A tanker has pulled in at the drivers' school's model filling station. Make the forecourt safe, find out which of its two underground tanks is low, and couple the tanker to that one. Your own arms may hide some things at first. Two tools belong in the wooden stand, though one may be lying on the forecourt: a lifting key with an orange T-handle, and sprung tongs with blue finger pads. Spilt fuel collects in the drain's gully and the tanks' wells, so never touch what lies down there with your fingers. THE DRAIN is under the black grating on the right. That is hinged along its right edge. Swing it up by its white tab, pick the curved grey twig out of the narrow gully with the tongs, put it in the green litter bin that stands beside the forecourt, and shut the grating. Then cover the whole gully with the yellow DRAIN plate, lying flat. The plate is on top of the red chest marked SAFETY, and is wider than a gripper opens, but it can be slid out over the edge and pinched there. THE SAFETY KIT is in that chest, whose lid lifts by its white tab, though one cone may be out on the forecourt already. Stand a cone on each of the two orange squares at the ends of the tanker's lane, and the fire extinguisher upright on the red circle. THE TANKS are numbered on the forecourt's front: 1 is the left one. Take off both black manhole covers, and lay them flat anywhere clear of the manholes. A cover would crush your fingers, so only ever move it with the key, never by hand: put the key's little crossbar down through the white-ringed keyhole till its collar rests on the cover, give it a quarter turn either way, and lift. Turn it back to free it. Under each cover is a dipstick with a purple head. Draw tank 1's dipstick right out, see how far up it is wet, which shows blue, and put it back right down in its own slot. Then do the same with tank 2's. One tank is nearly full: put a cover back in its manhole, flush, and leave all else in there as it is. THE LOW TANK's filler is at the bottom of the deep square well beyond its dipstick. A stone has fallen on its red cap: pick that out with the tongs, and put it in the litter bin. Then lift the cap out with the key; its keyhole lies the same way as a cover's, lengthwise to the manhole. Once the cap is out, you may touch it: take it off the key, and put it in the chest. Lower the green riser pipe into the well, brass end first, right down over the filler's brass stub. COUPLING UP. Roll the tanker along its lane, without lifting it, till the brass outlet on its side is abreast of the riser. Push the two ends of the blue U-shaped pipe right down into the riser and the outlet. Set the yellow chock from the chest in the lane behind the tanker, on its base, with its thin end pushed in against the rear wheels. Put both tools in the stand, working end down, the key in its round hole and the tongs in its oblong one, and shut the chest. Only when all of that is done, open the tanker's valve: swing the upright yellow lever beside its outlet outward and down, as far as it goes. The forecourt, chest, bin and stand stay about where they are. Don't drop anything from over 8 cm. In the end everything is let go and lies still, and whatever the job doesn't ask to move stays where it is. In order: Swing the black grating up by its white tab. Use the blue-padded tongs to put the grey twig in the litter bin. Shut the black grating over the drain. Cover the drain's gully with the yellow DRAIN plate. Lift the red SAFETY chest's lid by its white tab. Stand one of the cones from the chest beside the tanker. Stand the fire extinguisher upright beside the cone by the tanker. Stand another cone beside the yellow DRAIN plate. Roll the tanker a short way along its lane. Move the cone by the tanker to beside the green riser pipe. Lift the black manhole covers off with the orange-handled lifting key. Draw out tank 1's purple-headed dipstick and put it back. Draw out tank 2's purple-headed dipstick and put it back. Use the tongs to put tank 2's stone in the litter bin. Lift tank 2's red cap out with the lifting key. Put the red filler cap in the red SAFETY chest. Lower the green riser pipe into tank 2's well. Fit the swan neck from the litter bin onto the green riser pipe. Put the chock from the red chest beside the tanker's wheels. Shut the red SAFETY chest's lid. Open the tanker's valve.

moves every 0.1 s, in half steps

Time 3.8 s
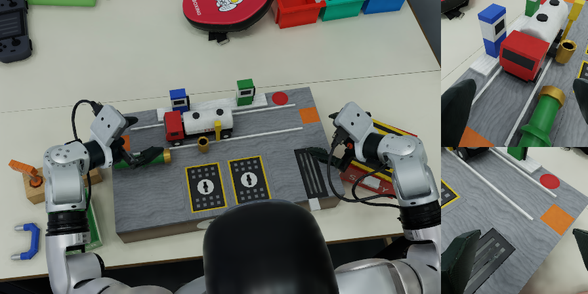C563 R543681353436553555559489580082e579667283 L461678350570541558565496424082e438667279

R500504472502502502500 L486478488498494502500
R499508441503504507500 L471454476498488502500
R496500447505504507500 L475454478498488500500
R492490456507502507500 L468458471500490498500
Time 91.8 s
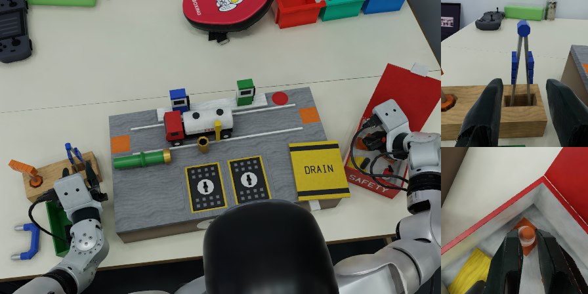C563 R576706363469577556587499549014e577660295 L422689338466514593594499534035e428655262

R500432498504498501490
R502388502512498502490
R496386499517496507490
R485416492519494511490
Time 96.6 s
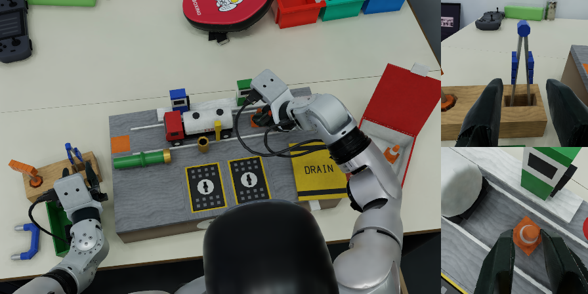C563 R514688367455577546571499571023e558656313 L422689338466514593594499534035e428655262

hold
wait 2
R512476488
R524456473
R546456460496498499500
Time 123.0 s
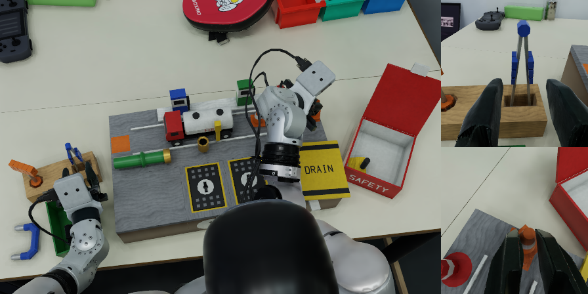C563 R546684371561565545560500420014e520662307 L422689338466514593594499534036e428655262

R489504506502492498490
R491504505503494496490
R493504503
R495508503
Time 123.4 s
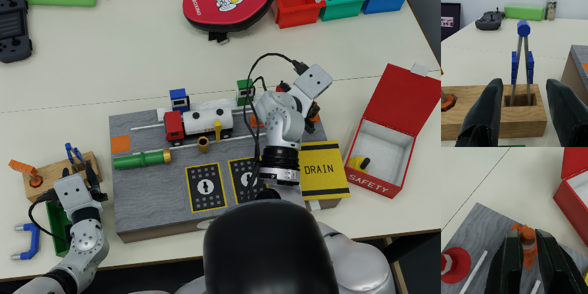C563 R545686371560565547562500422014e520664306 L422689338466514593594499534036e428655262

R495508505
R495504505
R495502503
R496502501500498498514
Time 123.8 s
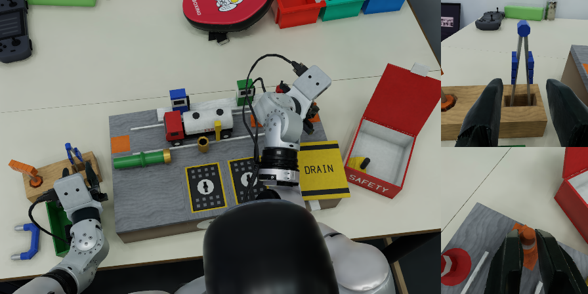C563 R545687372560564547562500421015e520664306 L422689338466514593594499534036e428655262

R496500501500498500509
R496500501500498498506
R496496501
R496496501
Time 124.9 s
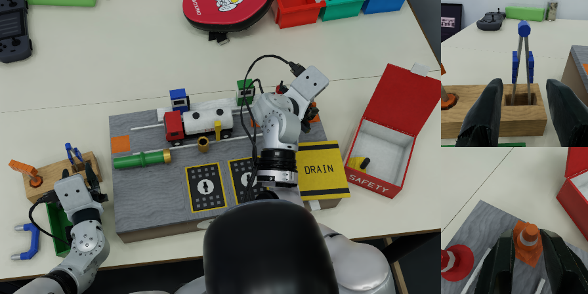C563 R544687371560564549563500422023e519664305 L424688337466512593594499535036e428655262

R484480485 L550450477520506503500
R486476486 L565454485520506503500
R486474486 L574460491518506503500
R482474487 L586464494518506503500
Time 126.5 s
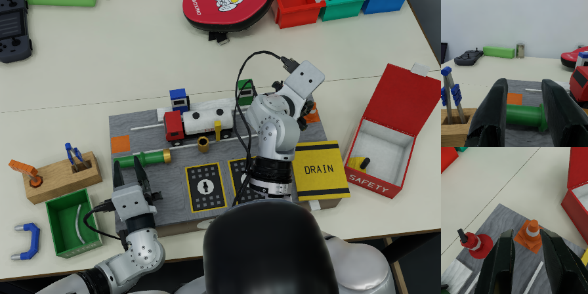C563 R539677369556559559569507428023e515665302 L451675335471488595596496529027e431663265

hold
hold
hold
R521498521512494502500
R542496543522490503500
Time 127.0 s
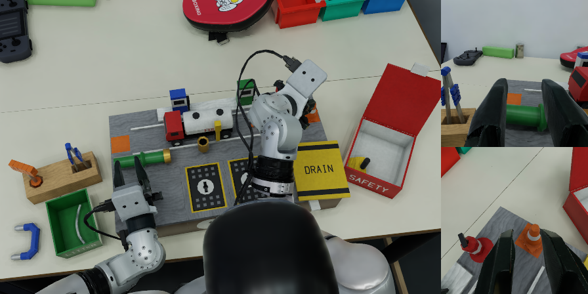C563 R542677371555557561570509429023e517665303 L451675335471488595596495528027e431663265

R541496540522492503500
R539492538522486501500
R545492537524480502500
R562488533527476498506
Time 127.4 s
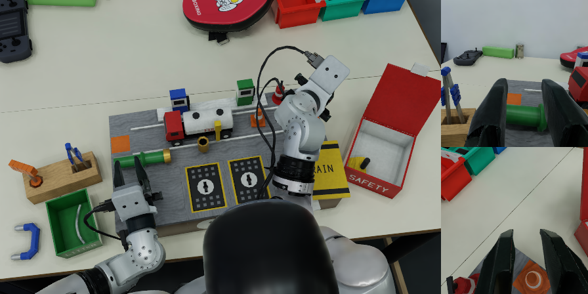C563 R551676378549548572575518437024e526669305 L451675335471488595596495528027e431663265

R554484528527472498506
R545484521523468493500
R546480517521468493500
R541480510518466490500
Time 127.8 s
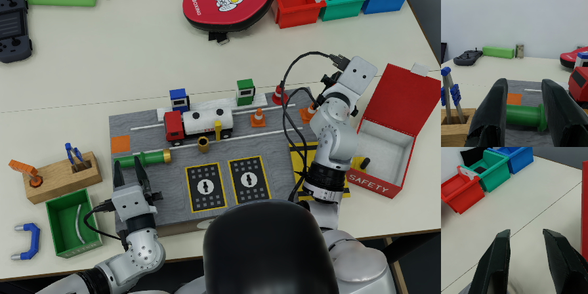C563 R560674382539538584585521451028e536674304 L451674335471488595596495528027e431663265

R538482506516466490500
R535482497512466490500
R531480493510468489500
R524480485508468489500
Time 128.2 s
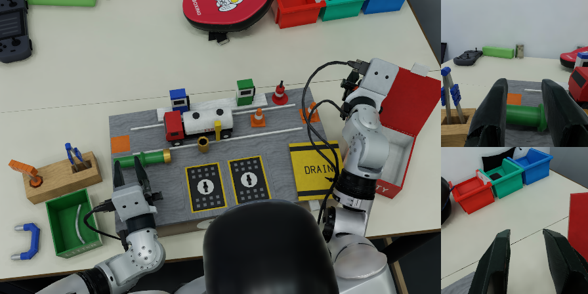C563 R567671382521529593595516473028e550675301 L451674335471488595596495528027e431663265

R513486480505466491500
R506486475501466490500
R502482470501466490500
R495486467498468490500
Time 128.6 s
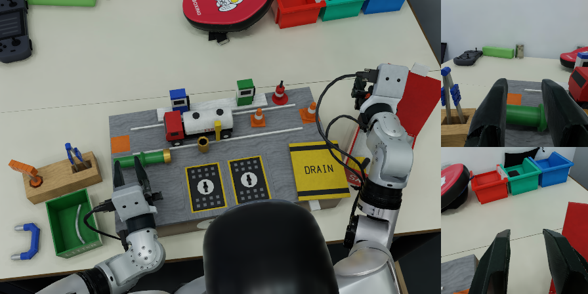C563 R568669379505528596599510492028e559675298 L451674335471488595596495528027e431663265

R493488465498468490500
R487492466495468491500
R489490466493470491500
R486492470491472493500
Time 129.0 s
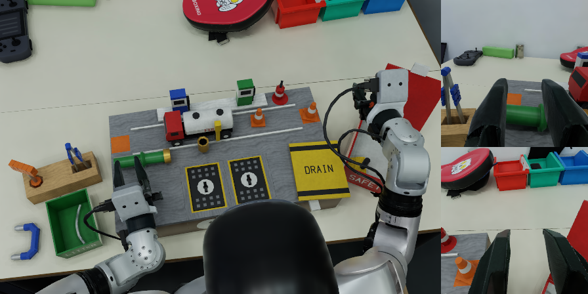C563 R564668373486533593599502515028e567673294 L451674335471488595596495528027e431663265

R490496472491476495500
R495496477492482497500
R502494484498490500500
R504496486498492500500
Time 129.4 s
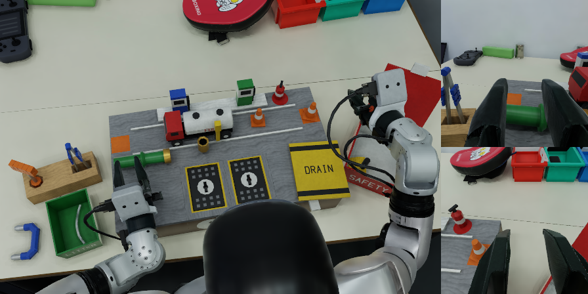C563 R561668370475538589596500527028e571670293 L451675335471488595596495528027e431663265

R504494484496492497500
R502492484494490497500
R502494484494490497500
R506492489498494500500
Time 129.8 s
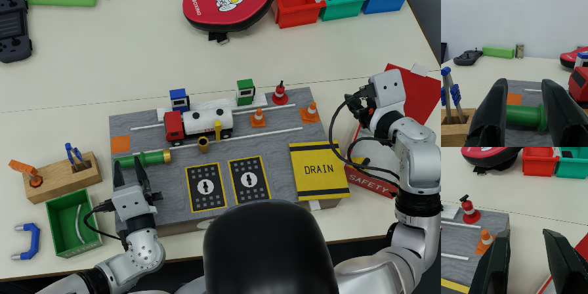C563 R559668368469542585594499534028e573668292 L451675335471488595596495528027e431663265

R511492494
R515494496
R517494496
R517492496
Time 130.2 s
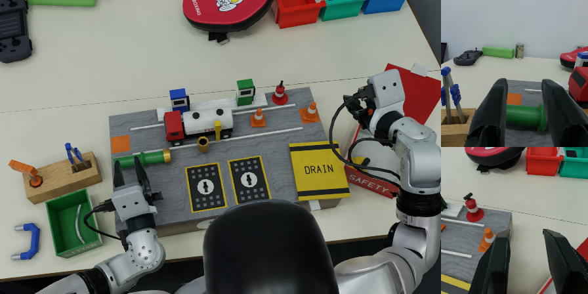C563 R559668367468543585593499536028e574668292 L451675335471488595596495528027e431663265

R516492498
R514492498
R510494499
R506496499
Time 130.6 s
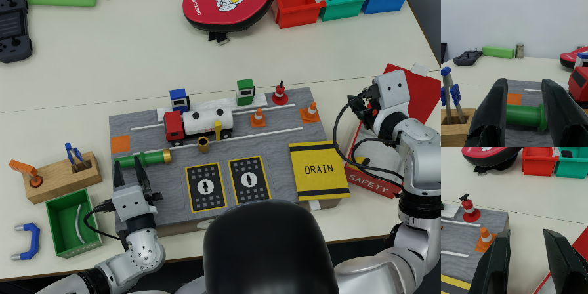C563 R561668367469542586594500534028e574668292 L451675335471488595596495528027e431663265

hold
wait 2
L499500506500498502500e501504504
L497502518498494502500e506510513
L493506535496486501500e512516526
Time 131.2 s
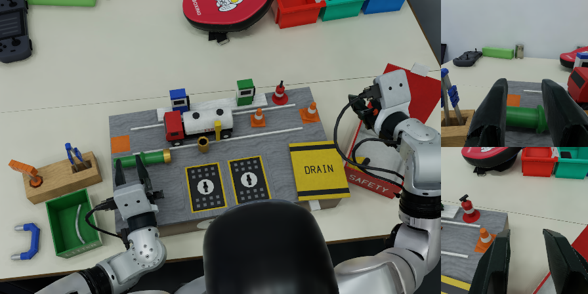C563 R561667367469541586594500534028e574668292 L451674336471488595596496529027e432664266

L488510555492478497500e520522541
L487512571486474496500e530526555
L492514582479474493500e537522566
L505516588471474490500e547518576
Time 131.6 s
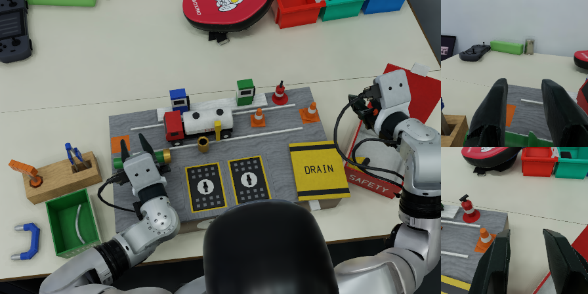C563 R561667367469541586594500534028e574668292 L452676349459496591591496541027e438668276

L529516589464480485500e558510585
L554516587458488482500e568500589
L579512578452500481500e574488588
L606506564448512480500e581476581
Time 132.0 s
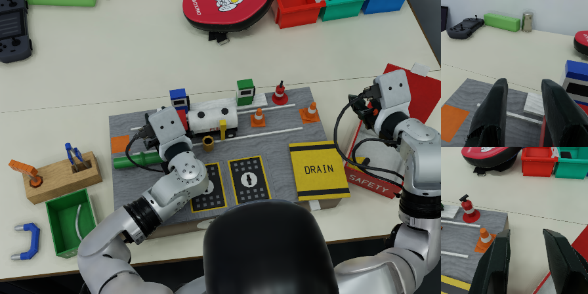C563 R561667367469541586594500534028e574668292 L464677364457521588589496545027e450668291

L637504546446526482500e586468573
L652494526448534484500e588460564
L659488505451542489500e585454551
L660484483455548491500e581454538
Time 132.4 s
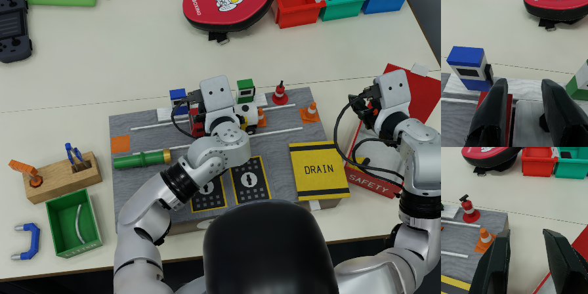C563 R561667367469541586594500534028e574668292 L492675369479548585597499525027e465662302

L646482469460548494500e571456527
L627482462468546497500e562462517
L598484464476538498500e547470511
L562488475486524500500e529478506
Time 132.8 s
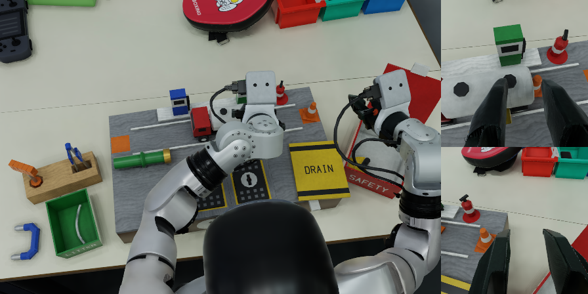C563 R561667367469541586594500534028e574668292 L511673363499562578600499502027e475656306

L532492487492512499500e516486504
L517494492496506499500
L513494496
L510492498
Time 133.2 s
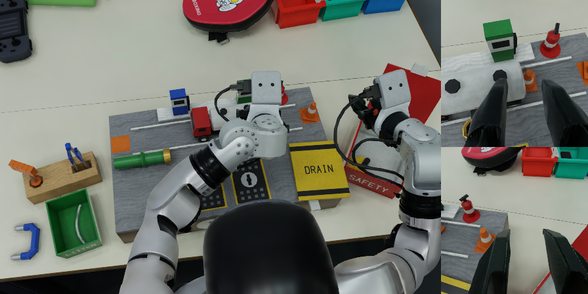C563 R561667367469541586594500534028e574668292 L513673362501565576600500499027e476655306

L510492498
L513492496
L510494498
L504496499
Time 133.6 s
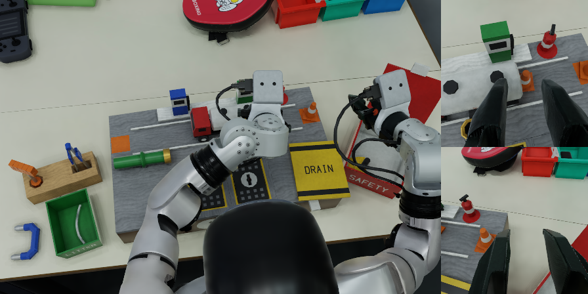C563 R561667367469541586594500534028e574668292 L514672362502565576600500497027e476655306

hold
hold
hold
L500514500
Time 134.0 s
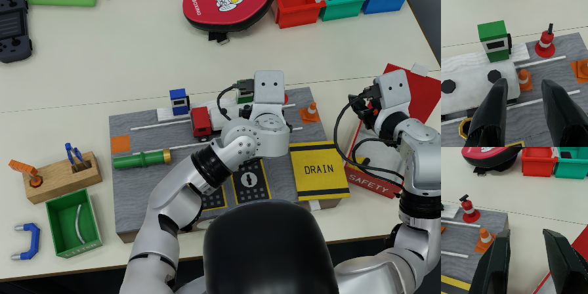C563 R561667367469541586594500534028e574668292 L515672362503565576600499497027e476655306

L500528500
L500534502
L499528504
L497522504
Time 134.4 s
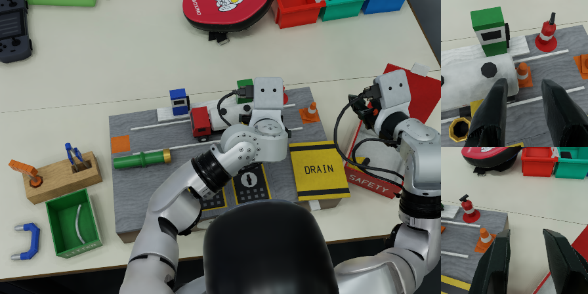C563 R561667367469541586594500534028e574668292 L515677362504565576600499496027e476657305

L495522503
L496520501e503518492
L496520501e503518492
L492522503
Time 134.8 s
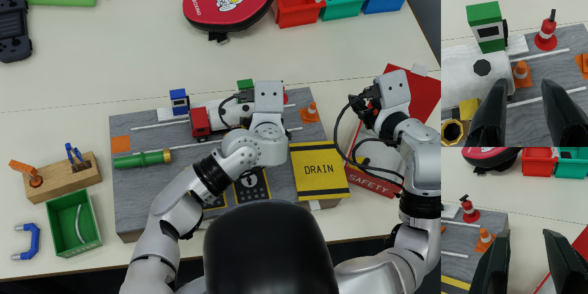C563 R561667367469541586594500534028e574668292 L516678362504564577600498496027e477659304

L494524501
L490524501
L488524500497496504500
L486522500497496506500
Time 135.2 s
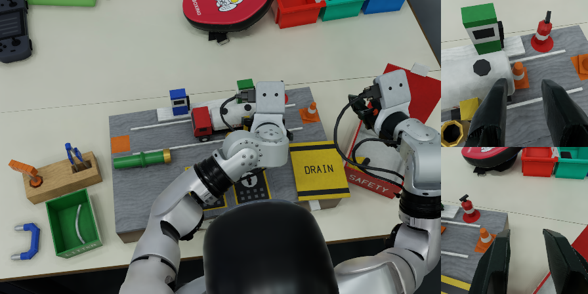C563 R561667367469541586594500534028e574668292 L517678362505563578600497495027e477660304

L486522498495496505500
L486522498495496505500
L488522498495498503500
L488522498495498503500
L486522498495498503500
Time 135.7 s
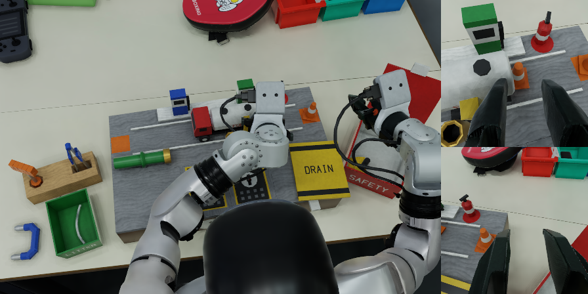C563 R561667367469541586594500534028e574668292 L517678362505562578600497496027e477660304

L486520498495498505500
L488520498495498505500
L488520498495498505500
L488520498495498503500
L488520498495498503500
L488520498495498503500
L488520498495498505500
L492502499495498505500
L496482497495498505500
L498480498
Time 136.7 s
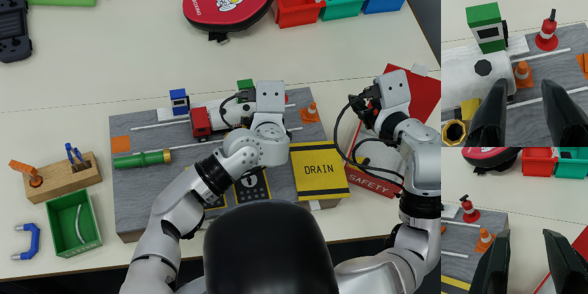C563 R561667367469541586594500534028e574668292 L516678362503564577600500496027e477659304

L506480501
L514486502
L522490503
L531492507
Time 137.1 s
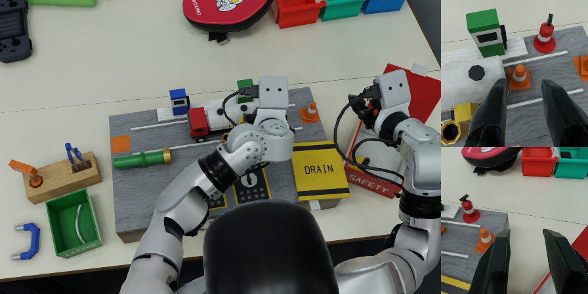C563 R561667367469541586594500534028e574668292 L518676362502565576600501497027e480656305

L541492510
L527494510
L509496507
L499508508
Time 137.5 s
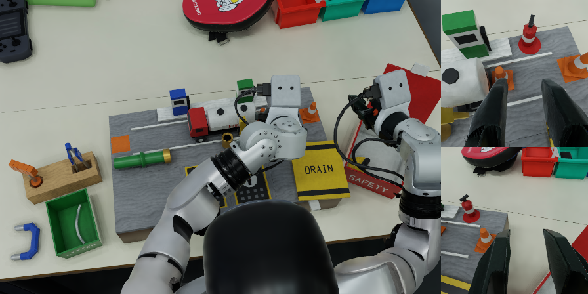C563 R561667367469541586594500534028e574668292 L522676363503566575600499497027e484654305

L501520508
L501530508
L499530510
L501516508
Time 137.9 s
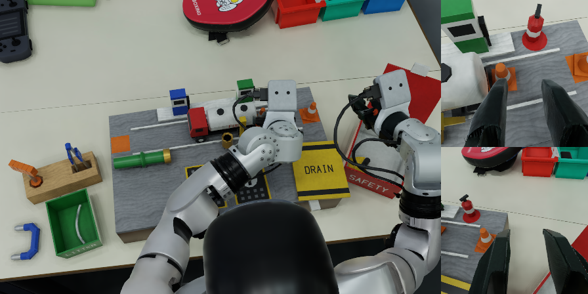C563 R561667367469541586594500534028e574668292 L522681364502566575600500498027e483656304

L501504506
L492496501
L484496498
L481492495
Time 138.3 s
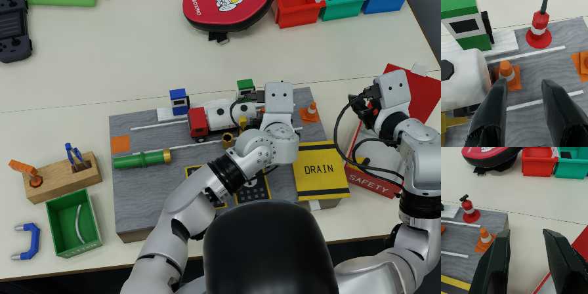C563 R561667367469541586594500534028e574668292 L520683364502566575600500498027e482658304

L479492495
L479492495
L481492493
L483490493
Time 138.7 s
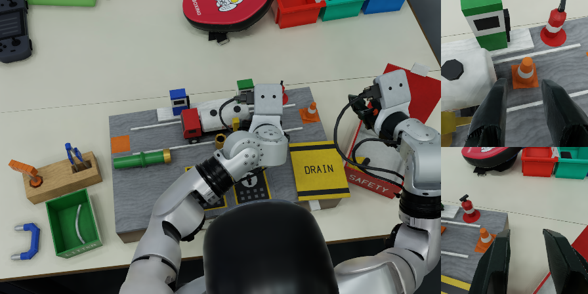C563 R561667367469541586594500534028e574668292 L515683363501565576600501498027e477660304

L484492496
L488492496
L488492496
L486492496
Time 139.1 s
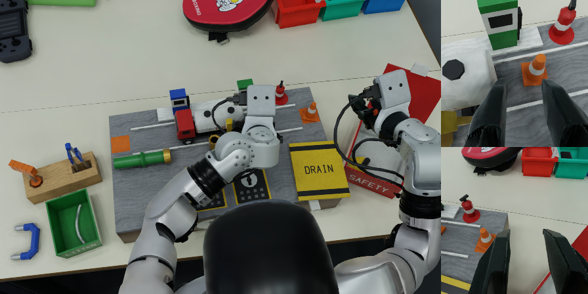C563 R561667367469541586594500534028e574668292 L512683362502565576600501497027e474661304

L486494496
L492494497
L498494500
L502492500
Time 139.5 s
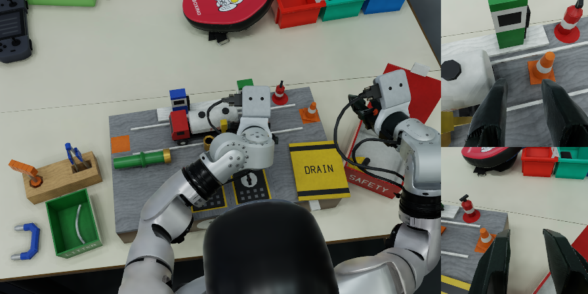C563 R561667367469541586594500534028e574668292 L510683362502565576600501497027e473662303

L502494500
L502494500
L502494500
L502496500
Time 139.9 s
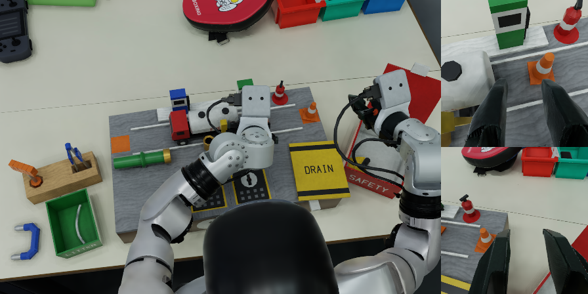C563 R561667367469541586594500534028e574668292 L510682362502565576600500497027e473662303

hold
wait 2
L514498502
L526496502
L530498504502498500500
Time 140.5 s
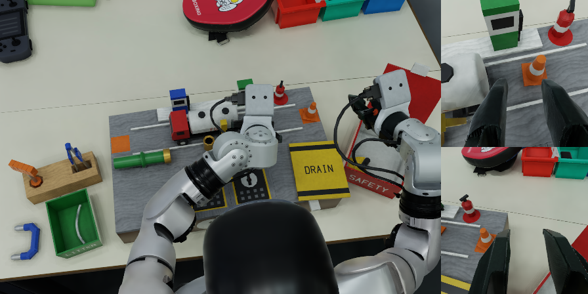C563 R561667367469541586594500534028e574668292 L513682362503565576600499497027e474661304

L529498506
L517500507
L505500505
L500508512
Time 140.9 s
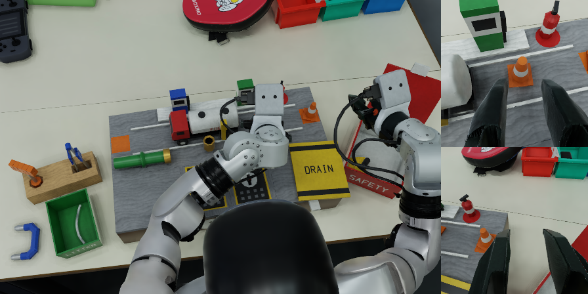C563 R561667367469541586594500534028e574668292 L516682362503565576600498497027e478660304

L497514520
L494518525
L498516524
L499512518
